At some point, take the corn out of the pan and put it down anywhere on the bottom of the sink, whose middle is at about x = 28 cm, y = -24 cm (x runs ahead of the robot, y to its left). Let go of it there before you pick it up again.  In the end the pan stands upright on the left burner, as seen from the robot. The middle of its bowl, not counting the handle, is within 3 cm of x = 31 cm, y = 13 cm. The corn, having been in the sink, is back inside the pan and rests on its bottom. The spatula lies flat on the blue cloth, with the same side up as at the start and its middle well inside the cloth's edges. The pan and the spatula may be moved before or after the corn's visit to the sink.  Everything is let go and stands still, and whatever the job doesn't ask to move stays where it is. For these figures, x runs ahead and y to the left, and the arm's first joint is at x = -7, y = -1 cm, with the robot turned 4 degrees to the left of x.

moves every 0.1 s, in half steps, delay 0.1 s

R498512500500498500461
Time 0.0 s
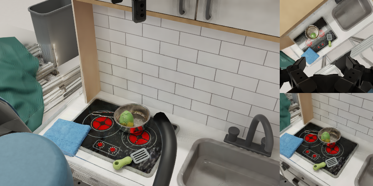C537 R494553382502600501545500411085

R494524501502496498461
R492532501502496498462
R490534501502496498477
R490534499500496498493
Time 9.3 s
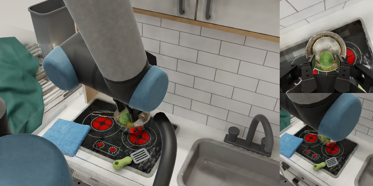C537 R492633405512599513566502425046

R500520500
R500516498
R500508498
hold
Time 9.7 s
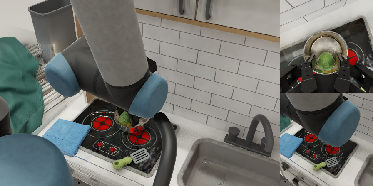C537 R492636405512599513566502425046

R500500500500500500460
R500500500500500500460
R500500500500500500460
R500498500500500500467
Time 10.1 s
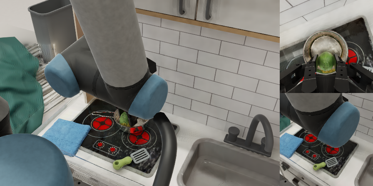C537 R492636405512599513566502425032

R500500500500500500469
R500498500500500500469
R500500500500500500469
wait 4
R500486500
R500474500
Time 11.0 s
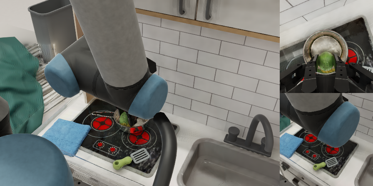C537 R491636405511599512566502425031

R500466500
R502470502
R502470502
R502468502
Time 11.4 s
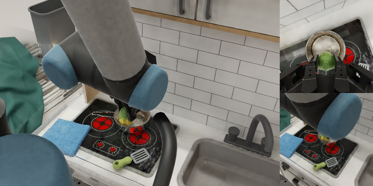C537 R491631405511599512566502425031

R502466502
R502476502
R502488502
R502498502
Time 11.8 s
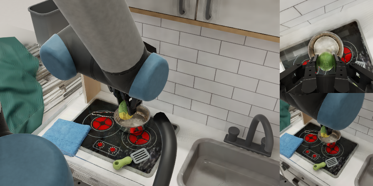C537 R491626405511599512566502425031

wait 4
R511498495
R522498487
R529498482
R527500481
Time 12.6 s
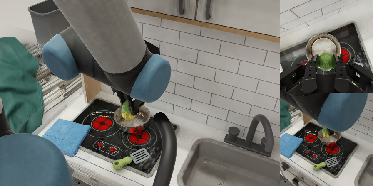C537 R495626403512599512566502425031

R525500481
R527502479
R525500481
R525502481
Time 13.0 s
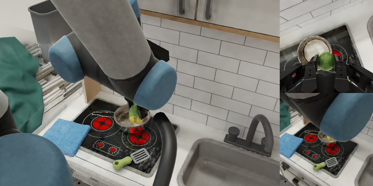C537 R499626400512599512566502425031

R525500481
R527502479
R527502481
R525504481
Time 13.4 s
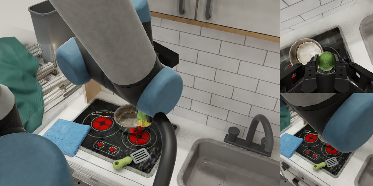C537 R504626397512599512566502425031

R525502481
R525502479
R525502479
R525504479
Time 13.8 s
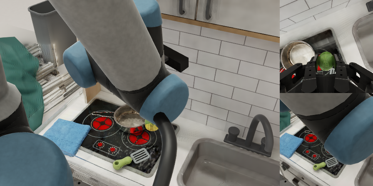C537 R509626393512599512566502425031

R525504481
R525506481
R525506481
R525508481
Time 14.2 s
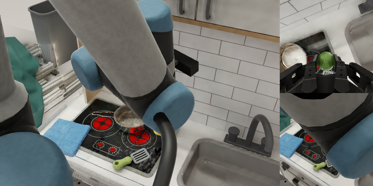C537 R514627391512598513566501425031

R525506481
R525508479
R525506479
R523508479
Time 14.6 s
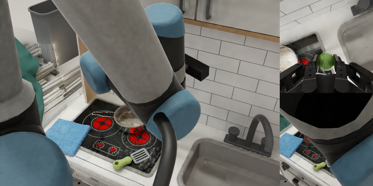C537 R519627387512598513566501425031

R523508481
R523508481
R525508481
R527506481
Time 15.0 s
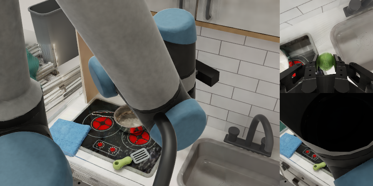C537 R523628384512598512566501425031

R527506481
R527506481
R527506481
R527506481
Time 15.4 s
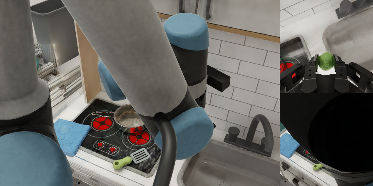C537 R528629380512599512566501425031

R527506481
R527506481
R527506481
R526506483
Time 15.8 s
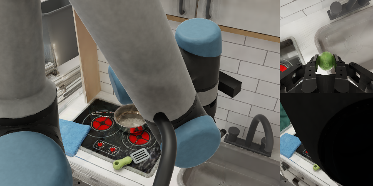C537 R533630377512599512566501425031

R527506481
R526506483
R526508483
R524512483
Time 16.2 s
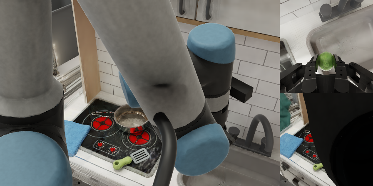C537 R538631374512599512566501425031

R526514483
R520512486
R517518490
R513524490
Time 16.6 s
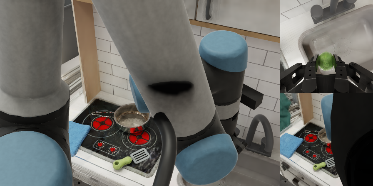C537 R542633371512599512566501425031

R513530490
R511524491
R506526497
R502530498
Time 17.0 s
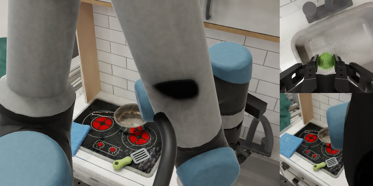C537 R544637369512599512566501425031

R500534500
R500536498
R498532500
R498532500
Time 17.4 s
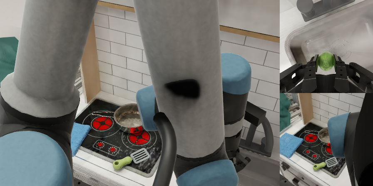C537 R545643369512598512566501425031

R496532499
R496536499
R496528499
R498520500
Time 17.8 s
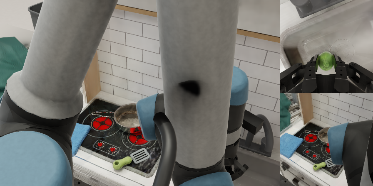C537 R545648369512598512566501425031

R498510500
R498506500
R498502500502500500521
R498502500502500500521
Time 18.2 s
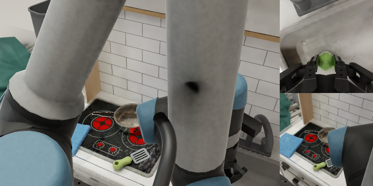C537 R545650369512598513566501425031

R498502500500500500521
R498502500500500502516
R498490500
R500476500
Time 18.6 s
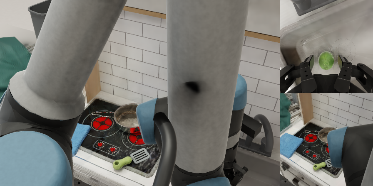C537 R544650369511599513566502425052

R502466500
R502464500
R500464500
R502472500
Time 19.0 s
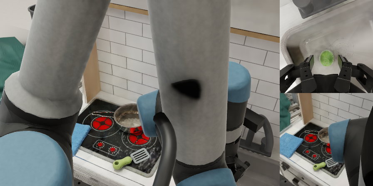C537 R544645369511599513566503425052

R502472500500500498478
R502470500500500498478
R502464500500500498478
R502464500500500500494
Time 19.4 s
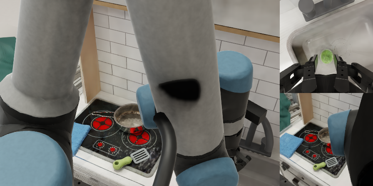C537 R544640369511598513566502425033

R502468500
R502480500
R502492500
R502498500
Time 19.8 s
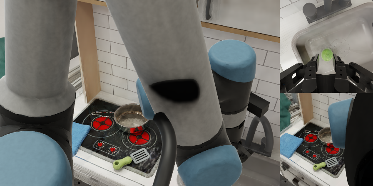C537 R544635369511599513566503425030

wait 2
R487496506500502500500
R447492521497504504500
R389486534495508509500
R340484538492510513500
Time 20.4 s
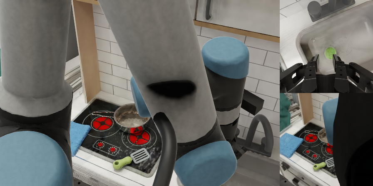C537 R539635371510599512565503424030

R311486526488512515500
R307492509486512512500
R322496491487510510500
R355500479489508507500
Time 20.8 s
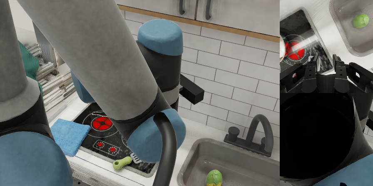C537 R506632375502600505559503419030

R406500480492506503500
R457502488
R488500496
hold
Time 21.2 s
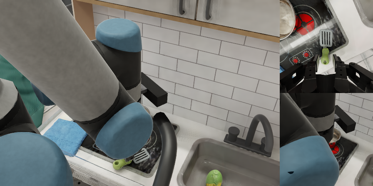C537 R491632373500600500555500417030

hold
hold
hold
R496512499500502500500
R494524499500506500500
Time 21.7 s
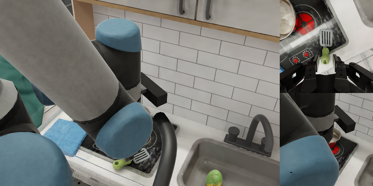C537 R491632373500600500555500417030

R494532499500506500500
R496528499
R498524500
R498520500
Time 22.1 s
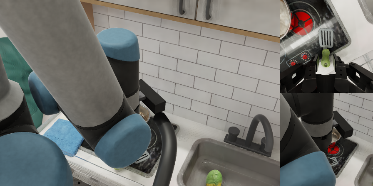C537 R490637373500600500553500415030

R498516500
R498508500
R498504500
R498500500498500500470
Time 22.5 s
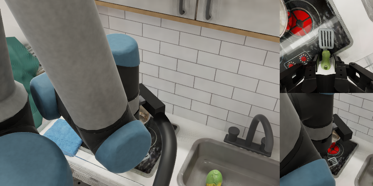C537 R490639373500600500553500415030

R498500500500500500470
R500500500500500500470
R500502500500500500481
R500500500500500500481
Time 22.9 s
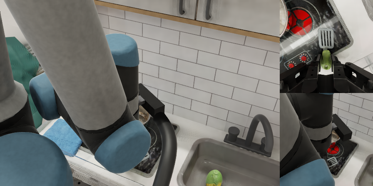C537 R490639373500600500553500415019

R500500500500500500481
hold
hold
hold
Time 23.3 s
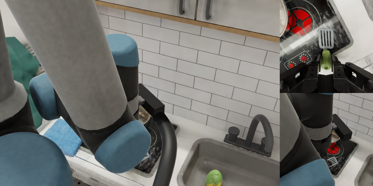C537 R490639373500600500553500415019

hold
R500488500
R500476500
R502466500
R502468500
R502468500
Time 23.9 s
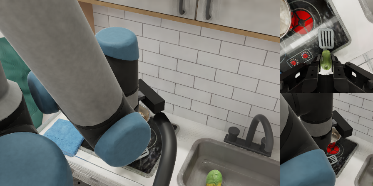C537 R490636372500600500553500415019

R502468500
R502466502
R504476503
R504488503
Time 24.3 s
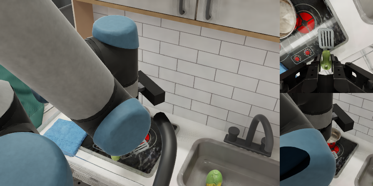C537 R489630372500600500553500415019

hold
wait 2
R495498507
R477498523
R448500546
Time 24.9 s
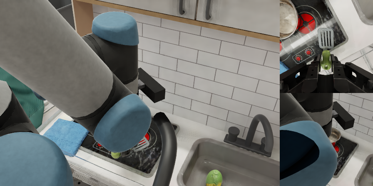C537 R488629374500600500553500415019

R419502564
R392504571
R374504568
R363506559
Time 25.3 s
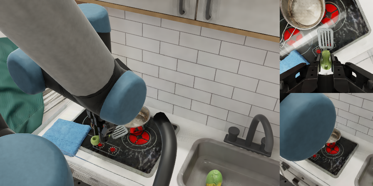C537 R471630386500600500553500415019

R367508545
R387508528
R426506514
R467504506
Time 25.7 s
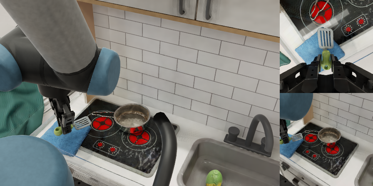C537 R450631392500600500553500415019

R492502501
hold
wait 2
R500510500
R498520500
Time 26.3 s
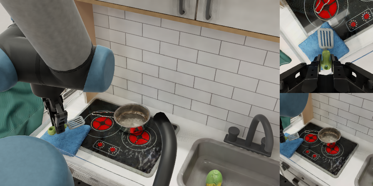C537 R449631392500600500553500415019

R498526498
R498526498
R498516498
R500512498
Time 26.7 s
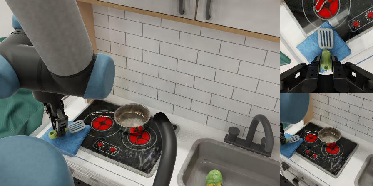C537 R449635393500600500553500415019

R499508496
R501512496
R498512498
R500508498
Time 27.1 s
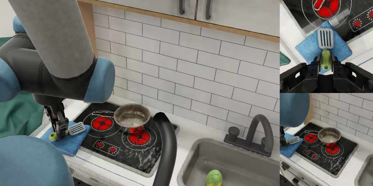C537 R449637392500600501553500415019

R500504498
R500502498498502502514
R500500498498502502513
R500500498500502500513
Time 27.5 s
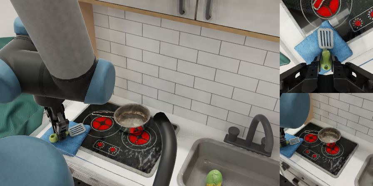C537 R449637392500600500553500415022

R500500500500500500506
R500488500
R500476500
R500466500
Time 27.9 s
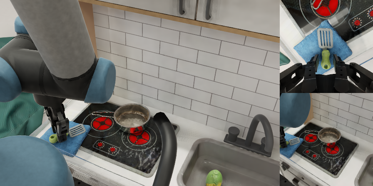C537 R449636392500600499553499415031

R500466502
R500472502
R499484504
R500494502
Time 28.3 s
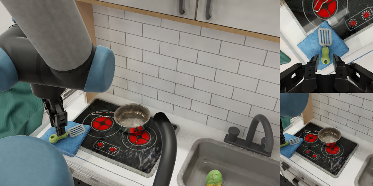C537 R449631392500600499553499415031

hold
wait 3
R509498505502502500500
R536498515504508503500
R573498526507516505500
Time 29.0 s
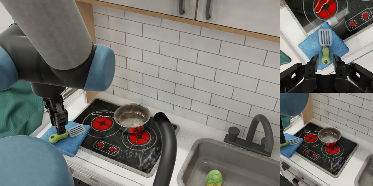C537 R450631393500600500552500415031

R609498530509524507500
R635496530513528508500
R653494520515530508500
R656494508515530506500
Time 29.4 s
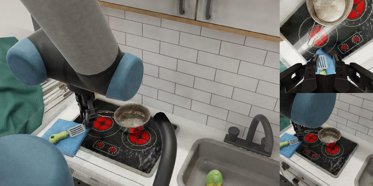C537 R470630398496600507539508408031

R644496497514528504500
R616496489512522502500
R576496490508514499500
R533500494504506501500
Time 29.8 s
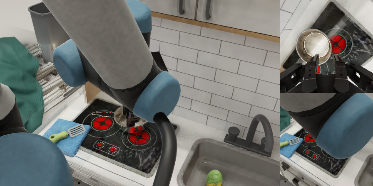C537 R494629397496599516523517404031

R508502499
hold
hold
hold
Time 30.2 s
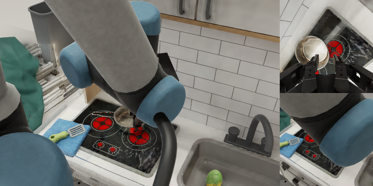C537 R497629397496598517522518404031

hold
R500510500
R500520500
R500526500
R500524498
R498522498
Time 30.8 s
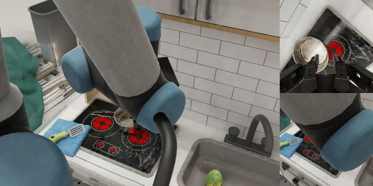C537 R497632397496598517522518404031

R498520498
R498514500
R498512500
R498512498
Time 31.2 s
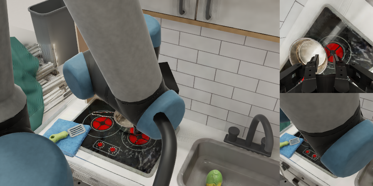C537 R497635397496598517522518404031

R496514497
R496512497
R496508499
R498504500498500500485
